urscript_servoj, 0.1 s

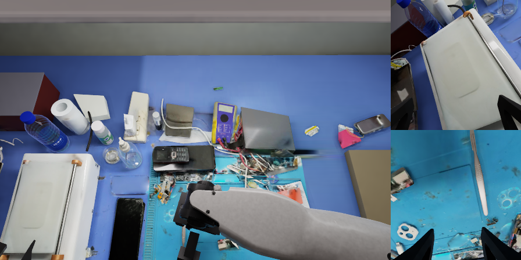R joints -52 -32 85 103 36 2 82, 435 12 70, 1 0 -100, 26 97 0, 50. L joints -30 5 27 -134 -36 34 52, 379 391 187, 77 1 -64, -33 -84 -42, 89. Camera 357 22 743, 42 0 -91, 1 -100 0
servoj([-0.9026, -0.5592, 1.4782, 1.7981, 0.6322, 0.0385, 1.4373]) # right
rq_move(114) # right
servoj([-0.5165, 0.0886, 0.4628, -2.3436, -0.6212, 0.5872, 0.9152]) # left
rq_move(3) # left

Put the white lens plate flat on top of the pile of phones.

servoj([-0.8791, -0.6255, 1.4348, 1.8162, 0.6153, -0.0680, 1.4332]) # right
